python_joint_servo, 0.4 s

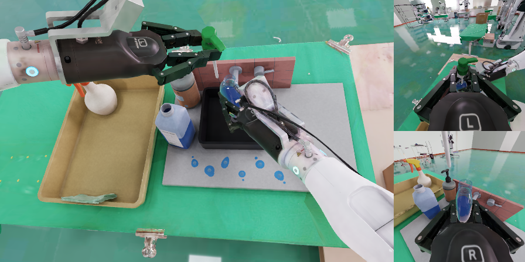R joints 33 -75 -42 75 18 1 -94, 511 66 159, 76 57 -32, 60 -80 1, 35. L joints -87 29 86 -73 15 47 19, 476 80 348, 41 -83 -38, -91 -41 -8, 32. Camera 142 -2 700, 43 22 -88, 11 -98 -19
right.servo_j([0.575, -1.308, -0.732, 1.308, 0.322, 0.022, -1.634])
right.gripper.move(0.035)
left.servo_j([-1.510, 0.513, 1.504, -1.266, 0.262, 0.819, 0.332])
left.gripper.move(0.032)

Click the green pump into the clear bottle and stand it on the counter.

right.gripper.move(0.000)
left.servo_j([-1.441, 0.584, 1.442, -1.255, 0.277, 0.760, 0.339])
left.gripper.move(0.000)
